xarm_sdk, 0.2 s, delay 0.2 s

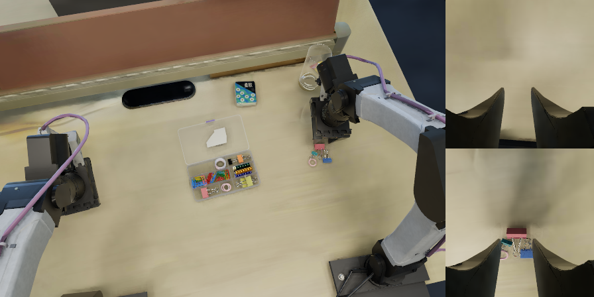R 331 -266 38, 22 -2 -97, -13 -99 -1, 36. L 241 303 109, 39 5 -92, 11 -99 0, 30. Camera 3 43 868, 38 -6 -92, -16 -99 0
right.set_servo_cartesian([331.1, -266.0, 37.7, -179.6, -13.0, -7.3])
right.set_gripper_position(348)
left.set_servo_cartesian([240.5, 303.3, 109.0, -179.8, -23.1, 6.0])
left.set_gripper_position(294)

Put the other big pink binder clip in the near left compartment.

right.set_servo_cartesian([329.4, -265.3, 19.3, -179.6, -13.0, -7.3])
right.set_gripper_position(343)
left.set_servo_cartesian([240.4, 303.4, 108.9, -179.7, -23.0, 6.0])
